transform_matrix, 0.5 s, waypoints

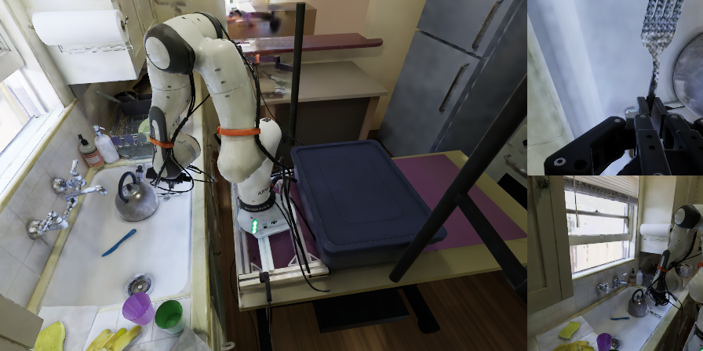R 345 -241 37, 17 -11 -98, 97 -15 19, 10. Camera 49 618 865, -10 -72 -69, -99 14 0
matrix: 0.169 0.970 0.173 0.345 0.982 -0.152 -0.108 -0.241 -0.079 0.189 -0.979 0.037; gripper: 0.010

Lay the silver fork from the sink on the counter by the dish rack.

matrix: -0.140 0.944 0.298 0.304 0.971 0.189 -0.143 -0.445 -0.192 0.270 -0.944 0.048; gripper: 0.000
